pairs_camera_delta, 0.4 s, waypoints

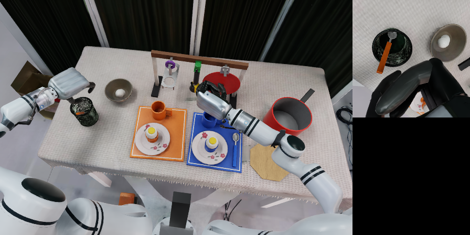R 121 -111 754, 17 -54 83, -98 -16 10, 37, tips -24 98 118, -41 128 136, -37 79 86, -44 88 62, -63 86 55. L -326 -78 809, 16 39 90, 68 -71 19, 32, tips 6 92 117, 25 120 142, 24 83 82, 40 84 70, 57 81 61. Camera 834, 0 -47 -88

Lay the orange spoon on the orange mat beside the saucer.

R: position x=+101 y=+31 z=-23 rotation rx=+0.9 ry=+4.6 rz=-6.4 grip=+7 index index_x=+0 index_y=+0 index_z=+0 ring ring_x=+0 ring_y=+0 ring_z=+0 little little_x=+0 little_y=+0 little_z=+0 | L: position x=-23 y=+27 z=-32 rotation rx=+5.1 ry=+0.8 rz=+19.3 grip=-2 index index_x=+0 index_y=+0 index_z=+0 middle middle_x=+0 middle_y=+0 middle_z=+0 ring ring_x=+0 ring_y=+0 ring_z=+0
